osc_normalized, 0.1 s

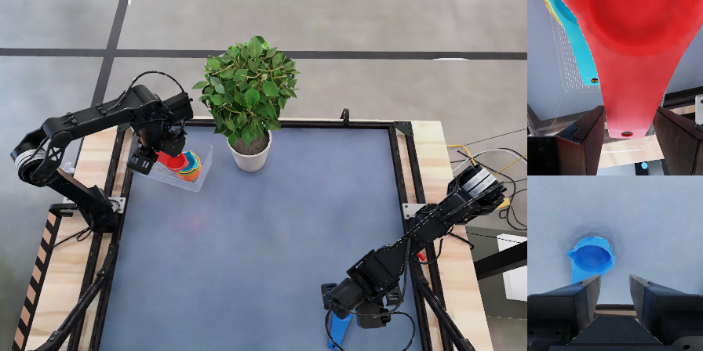R -218 -242 74, -25 -6 -97, 8 -100 5, 29. L 172 317 149, 6 23 -97, -96 26 0, 33. Camera -314 1 1035, 43 0 -90, 2 -100 1

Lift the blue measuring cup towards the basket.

[0.000, 0.000, 0.000, 0.000, 0.000, 0.000, 0.24, -0.001, -0.005, -0.002, -0.005, 0.001, -0.007, 1.00]
